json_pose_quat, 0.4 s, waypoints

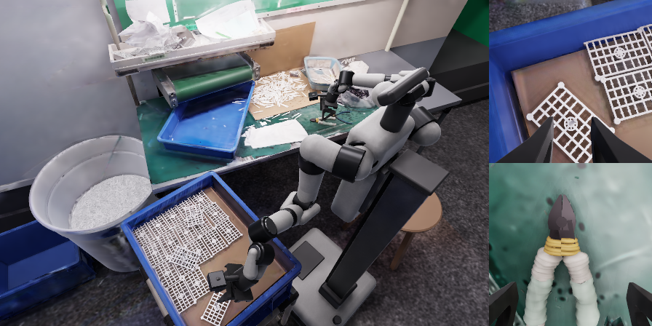R 404 -340 49, 13 12 -98, 72 -69 2, 72. L 28 601 111, 28 64 -72, 92 -39 1, 25. Camera -212 714 983, 50 -43 -75, -65 -76 0
{"right": {"position": [0.404, -0.340, 0.049], "rotation": [0.027, -0.915, -0.393, -0.085], "gripper": 0.072}, "left": {"position": [0.028, 0.601, 0.111], "rotation": [0.205, -0.770, -0.515, -0.317], "gripper": 0.025}}

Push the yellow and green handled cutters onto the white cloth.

{"right": {"position": [0.402, -0.337, 0.019], "rotation": [0.029, -0.916, -0.392, -0.085], "gripper": 0.070}, "left": {"position": [0.028, 0.601, 0.110], "gripper": 0.026}}
